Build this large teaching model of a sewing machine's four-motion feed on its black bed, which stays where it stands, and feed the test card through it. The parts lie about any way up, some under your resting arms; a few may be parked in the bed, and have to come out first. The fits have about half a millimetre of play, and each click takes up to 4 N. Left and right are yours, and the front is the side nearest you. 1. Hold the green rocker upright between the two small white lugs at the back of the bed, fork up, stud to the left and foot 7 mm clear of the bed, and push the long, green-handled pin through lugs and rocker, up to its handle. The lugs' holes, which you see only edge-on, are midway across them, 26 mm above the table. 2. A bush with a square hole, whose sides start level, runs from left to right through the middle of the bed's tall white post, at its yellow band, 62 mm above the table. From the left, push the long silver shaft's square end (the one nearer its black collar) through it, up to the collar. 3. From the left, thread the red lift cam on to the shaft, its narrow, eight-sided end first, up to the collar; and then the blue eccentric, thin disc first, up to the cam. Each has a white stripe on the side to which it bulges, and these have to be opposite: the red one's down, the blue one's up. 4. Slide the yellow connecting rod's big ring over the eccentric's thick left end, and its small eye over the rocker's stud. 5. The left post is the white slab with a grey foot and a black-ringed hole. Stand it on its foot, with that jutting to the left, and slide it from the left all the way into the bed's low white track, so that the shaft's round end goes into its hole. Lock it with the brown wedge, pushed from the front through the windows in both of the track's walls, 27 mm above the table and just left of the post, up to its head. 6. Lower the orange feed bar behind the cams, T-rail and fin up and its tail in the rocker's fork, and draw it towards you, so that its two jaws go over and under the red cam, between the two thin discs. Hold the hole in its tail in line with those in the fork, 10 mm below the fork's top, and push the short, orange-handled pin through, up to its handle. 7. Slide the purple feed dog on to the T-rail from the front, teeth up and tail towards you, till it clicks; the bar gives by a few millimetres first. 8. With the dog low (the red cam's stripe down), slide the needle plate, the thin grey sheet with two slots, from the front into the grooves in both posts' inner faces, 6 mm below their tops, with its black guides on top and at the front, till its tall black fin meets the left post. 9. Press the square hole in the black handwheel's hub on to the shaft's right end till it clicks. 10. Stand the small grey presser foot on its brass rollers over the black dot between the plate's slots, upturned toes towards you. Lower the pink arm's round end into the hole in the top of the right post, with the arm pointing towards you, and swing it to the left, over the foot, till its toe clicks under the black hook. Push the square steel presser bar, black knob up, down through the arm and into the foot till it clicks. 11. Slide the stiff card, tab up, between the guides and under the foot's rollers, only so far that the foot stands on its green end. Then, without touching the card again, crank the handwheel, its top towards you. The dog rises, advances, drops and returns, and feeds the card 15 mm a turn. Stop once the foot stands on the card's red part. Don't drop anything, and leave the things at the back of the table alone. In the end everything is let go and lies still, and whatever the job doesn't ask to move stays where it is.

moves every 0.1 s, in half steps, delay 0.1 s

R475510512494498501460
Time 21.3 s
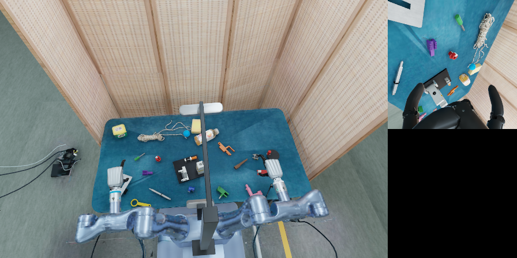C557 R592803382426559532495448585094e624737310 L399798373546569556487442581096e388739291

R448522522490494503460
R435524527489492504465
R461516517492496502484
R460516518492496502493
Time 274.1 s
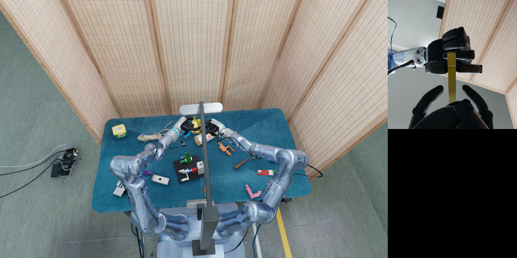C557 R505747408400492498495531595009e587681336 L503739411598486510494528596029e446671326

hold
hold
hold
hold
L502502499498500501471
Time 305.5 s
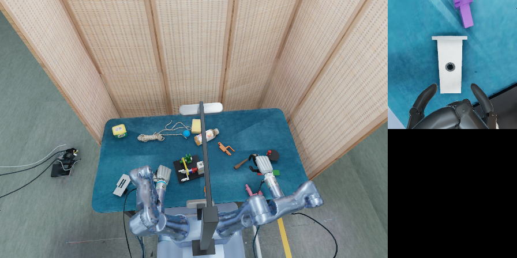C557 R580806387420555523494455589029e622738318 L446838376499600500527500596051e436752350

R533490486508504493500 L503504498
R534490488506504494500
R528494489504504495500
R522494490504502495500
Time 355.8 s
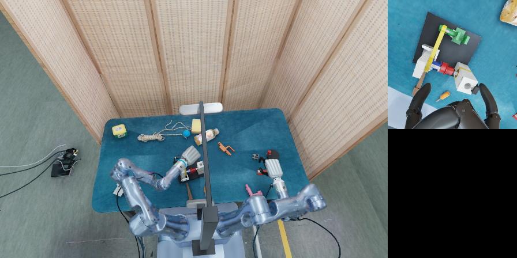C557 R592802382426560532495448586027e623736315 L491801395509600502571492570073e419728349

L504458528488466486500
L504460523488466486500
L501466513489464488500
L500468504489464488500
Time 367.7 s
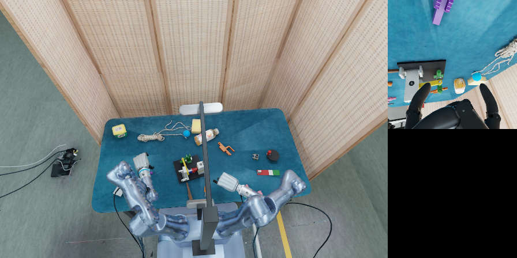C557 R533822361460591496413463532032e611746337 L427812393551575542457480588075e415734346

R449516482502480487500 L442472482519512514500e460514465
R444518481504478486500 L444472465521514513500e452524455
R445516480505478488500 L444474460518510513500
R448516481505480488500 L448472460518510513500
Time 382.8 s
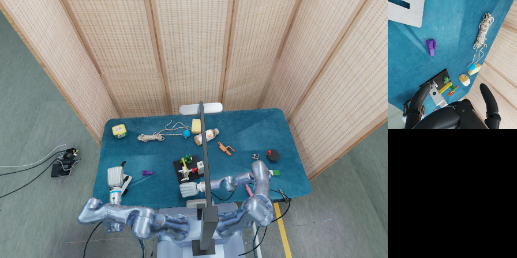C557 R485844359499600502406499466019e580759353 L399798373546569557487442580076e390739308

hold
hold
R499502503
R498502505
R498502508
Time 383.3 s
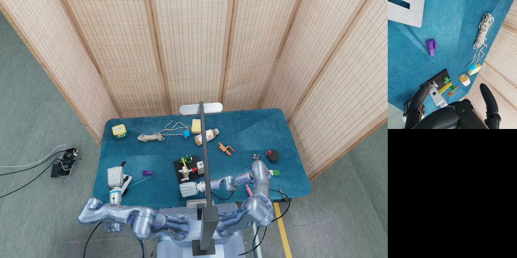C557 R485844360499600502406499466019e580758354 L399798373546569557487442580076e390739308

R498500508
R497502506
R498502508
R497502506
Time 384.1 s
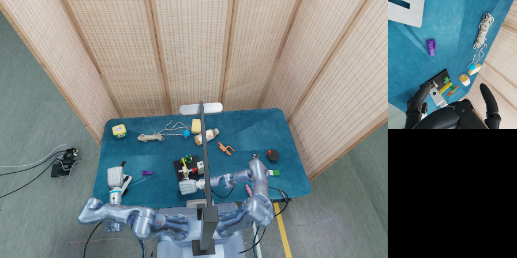C557 R483844363499600502406499467019e577757355 L399798373546569557487442580076e390739308

R498502505
R498502508
R500500500
R500500500500500500490
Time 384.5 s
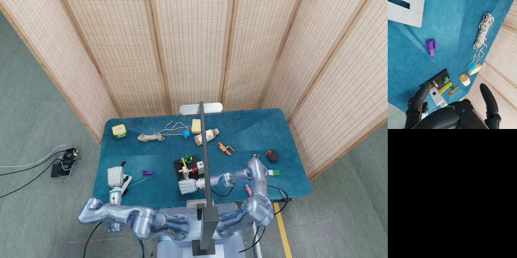C557 R483844363499600501406499466019e576756356 L399798373546569557487442580076e390739308

hold
hold
hold
hold
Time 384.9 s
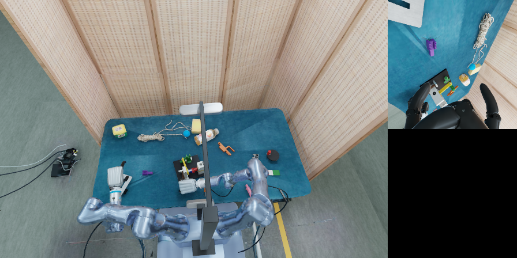C557 R483844364498600501406499467019e576756356 L399798373546569557487442580076e390739308

R499500503
R498500505
R499500507
R498500508
R497500506
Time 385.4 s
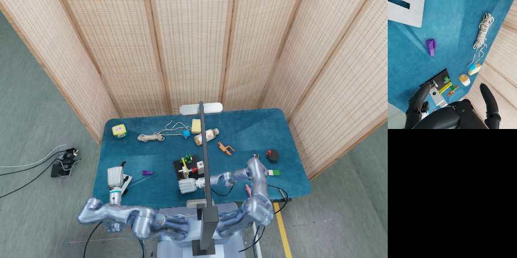C557 R483844365498600501406499467019e575756356 L399798373546569557487442580076e390739308

R497500506
R497500506
R497500506
hold
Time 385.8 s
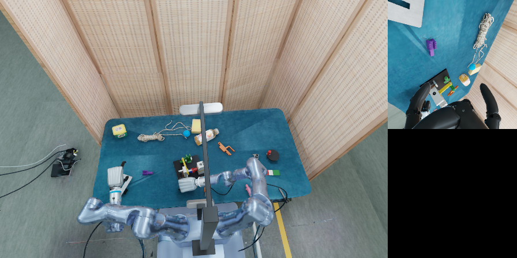C557 R482844366499600501406499467019e574755357 L399798373546569557487442580076e390739308

hold
hold
hold
R498500501
hold
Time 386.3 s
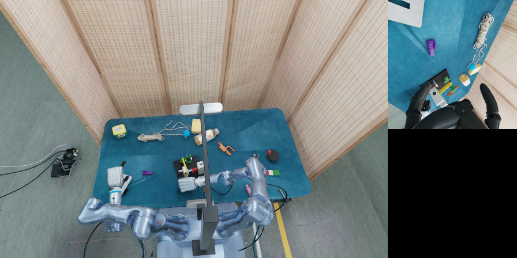C557 R482844367499600501406499467019e574755357 L399798373546569557487442580076e390739308

R497500504
R497500504
R500500500
R500500500
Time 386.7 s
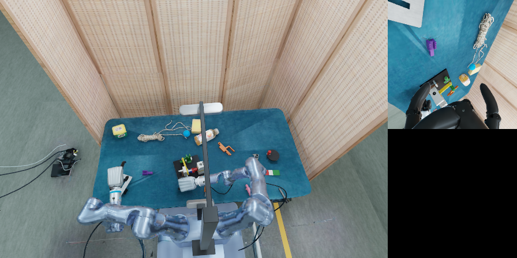C557 R482844367499600501406499466019e573755357 L399798373546569557487442580076e390739308

hold
hold
R499500503
R498500505
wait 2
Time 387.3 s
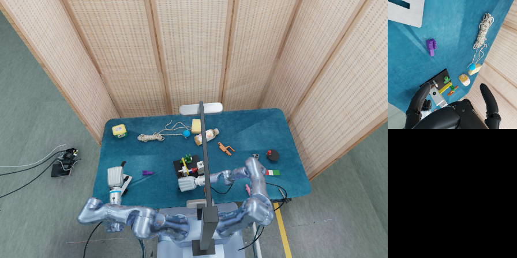C557 R482844367498600501406499466019e573755357 L399798373546569557487442580076e390739308

hold
hold
hold
hold
R501498502
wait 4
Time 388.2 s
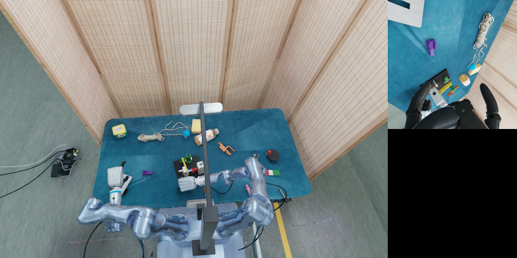C557 R482844367499600501406499466019e573755358 L399798373546569557487442580076e390739308

hold
R500498500500500500525
R500498500500500500525
R500498500500500500515
R500500500500500500505
hold
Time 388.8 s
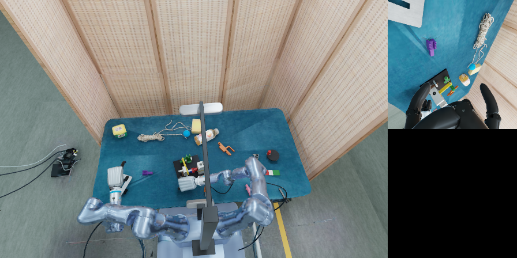C557 R482843367499600501406499466032e574754358 L399798373546569557487442580076e390739308

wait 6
R499474498
R501448497
R501420502
R503410505
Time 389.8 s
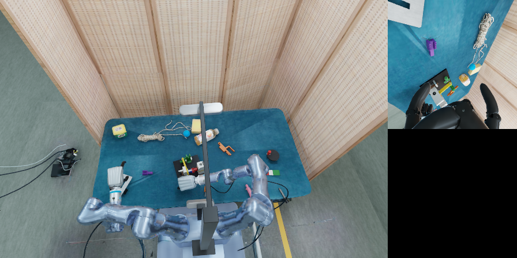C557 R482836367498600501406499466032e576750359 L399798373546569557487442580076e390739308

R500398504
R503394505
R502392503
R501394506
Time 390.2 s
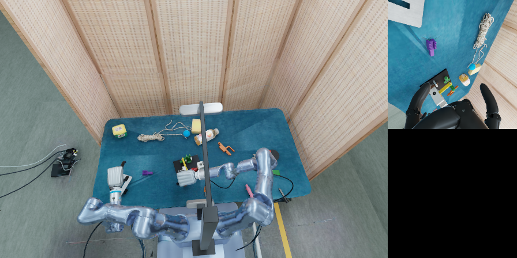C557 R482813367498600500406499466032e582732361 L399798373546569557487442580076e390739308

R500394504
R500392504
R499390503
R498390501
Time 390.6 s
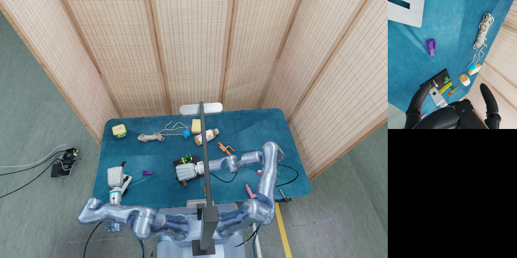C557 R482794367499600500406499467032e584716360 L399798373546569557487442580076e390739308

R500436500
R501482502
R503504498
hold
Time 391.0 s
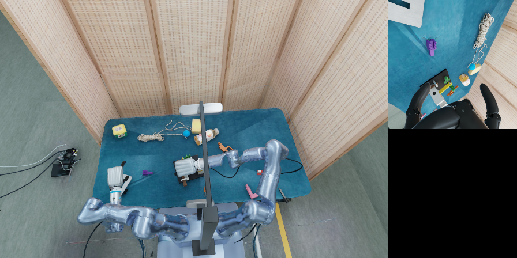C557 R482783368498600501406499467032e582703356 L399798373546569557487442580076e390739308

hold
Re500498500
R499498498498502501500e498498501
R496498497494504501500e497498499
R495496496490504503500e496498500
R495494498490506503500e496498500
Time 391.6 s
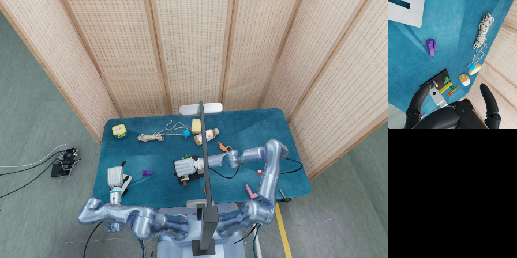C557 R482782367498600498405497468032e582703356 L399798373546569557487442580076e390739308

R492494498489508504500e496498500
R490492499485510506500e494498501
R490490499482512505500e494496501
R488488502481514506500e491496500
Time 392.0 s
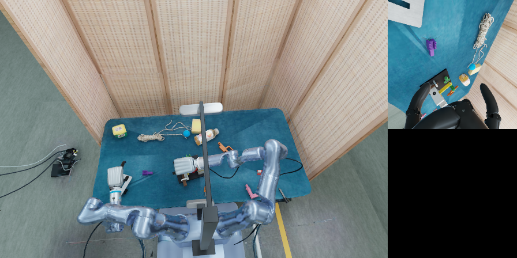C557 R480781367494599489404491474032e581702356 L399798373546569557487442580076e390739308

R485486506480514509500e491496500
R485484510480516509500e491496500
R484484513480520509500e489494501
R485482518478522510500e489494501
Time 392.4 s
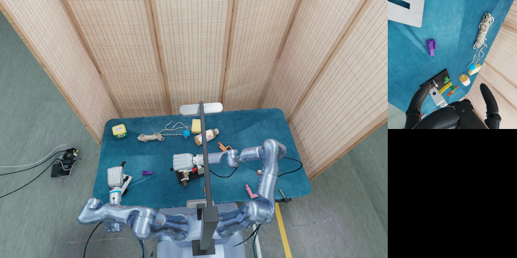C557 R477778368486596477402483487032e579701357 L399798373546569557487442580076e390739308

R486482519475524512500e489494501
R486480528476526511500e488494500
R488480536476528511500e487494501
R490480544477530513500e487494501
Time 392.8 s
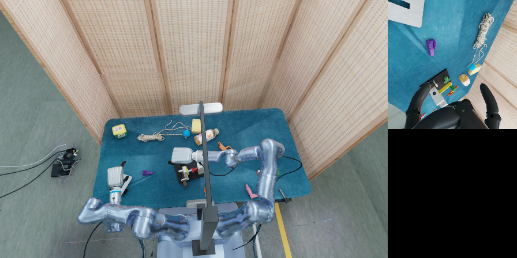C557 R474773374472589463404474511032e577700357 L399798373546569557487442580076e390739308

R494482551477532513500e487494501
R497482557477534513500e486492499
R503486563479536512500e484492500
R510488568482538512500e486492499
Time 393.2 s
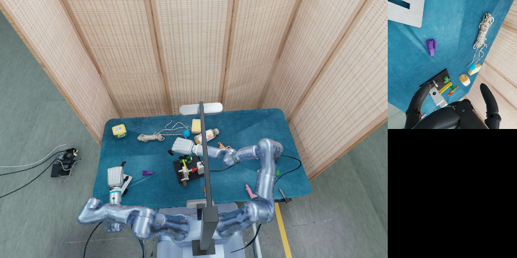C557 R473770384457580459411470534032e575699356 L399798373546569557487442580076e390739308

R516490571482540512500e486494499
R523494574481542511500e486494499
R530498579483542510500e486492499
R539500579483544510500e484492500
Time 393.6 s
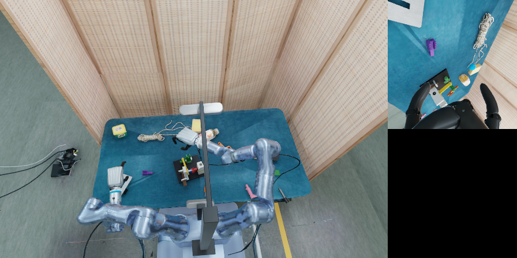C557 R478768401437570466430470565032e571697356 L399798373546569557487442580076e390739308

R548504579484546509500e485492497
R558506575486546508500e485492497
R566508573488548507500e485492497
R572512568489548504500e485492497
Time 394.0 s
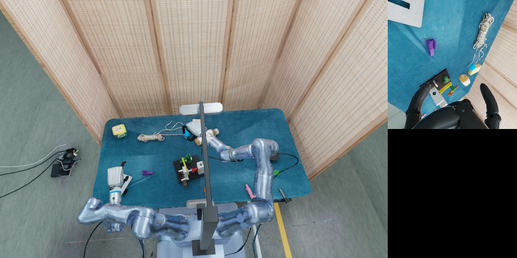C557 R487769414426564479453474584032e569695356 L399798373546569557487442580076e390739308

R579514564489548504500e485492497
R586516555489548504500e486492496
R591518548489546501500e486492496
R592518538489546501500e486492496
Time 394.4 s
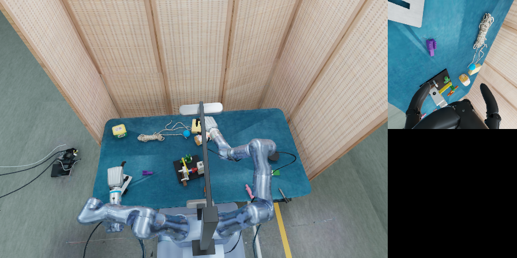C557 R503771426421561500485480597032e566694355 L399798373546569557487442580076e390739308

R596518529489546501500e486492496
R597518522491546500500e488494495
R597516515490544499500e489494497
R592516506490542499500e488494495
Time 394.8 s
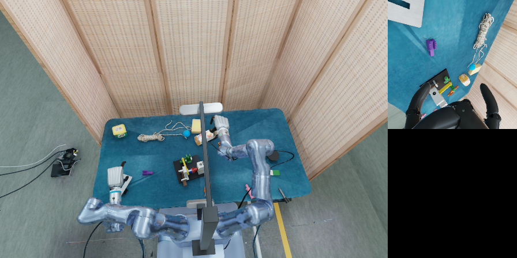C557 R523775432424561521517487598032e563692354 L399798373546569557487442580076e390739308

R590516498493540499500e488494495
R586514491492540498500e488494495
R582516482491538496500e489494497
R575514479492534498500e489494497
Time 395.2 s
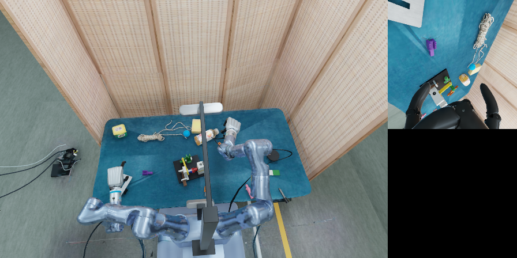C557 R541778431433564538544493589032e561691354 L399798373546569557487442580076e390739308

R571514476492532498500e491494496
R563512474493530499500e491496496
R556508473495528498500e492496498
R551508472494524497500e494496497
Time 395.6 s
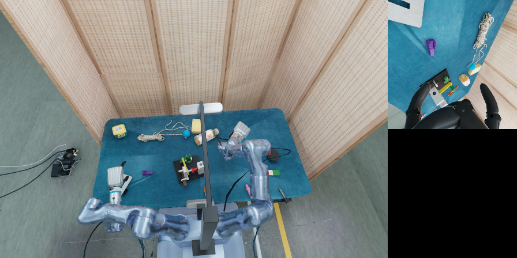C557 R556781425445567549565497576032e559690353 L399798373546569557487442580076e390739308

R543508474495522498500e494496497
R535506476495520498500e495498498
R530504479495516498500e496498497
R521504484497512499500e496498497
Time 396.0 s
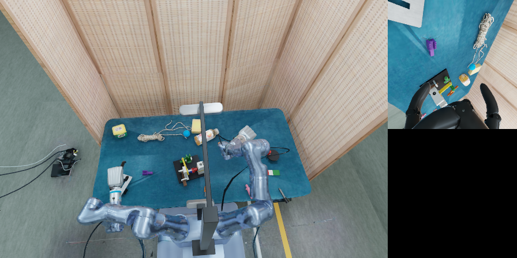C557 R562782421452570553574499568032e558690352 L399798373546569557487442580076e390739308

R517502489497508499500e496498497
R510500492e499498498
R503500498e500500500
hold
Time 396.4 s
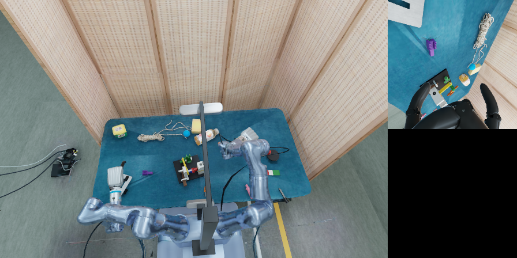C557 R565783419455571554577500564033e558689352 L399798373546569557487442580076e390739308

hold
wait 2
R500530500500500500535
R500560500500500500535
R503576496499500498519
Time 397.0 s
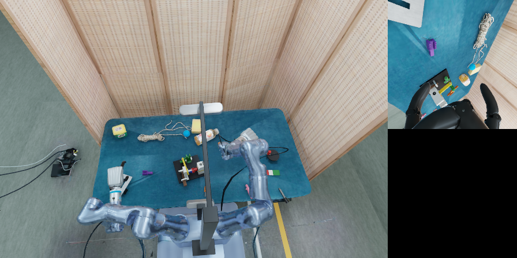C557 R565786419455570555577500564055e557692354 L399798373546569557487442580076e390739308

R502550499499500498505
R502550499
R502562503
R503578496
